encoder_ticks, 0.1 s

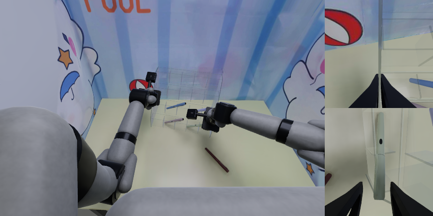R joints -31 36 -57 -97 -15 55 -34, 532 -155 100, 34 -1 -94, 91 -26 33, 35. L joints -7 1 -9 -92 2 48 -3, 666 102 165, 75 -17 -63, -22 -98 0, 3. Torso joints 720. Base. Camera 64 59 701, 70 0 -72, 0 -100 0
1693,2463,1402,946,1882,2673,1664,35,1966,2055,1941,998,2070,2591,2014,3,720,0,0,2048

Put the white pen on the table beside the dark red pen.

1697,2453,1404,963,1877,2664,1666,33,1966,2055,1941,998,2070,2591,2014,0,720,0,0,2048
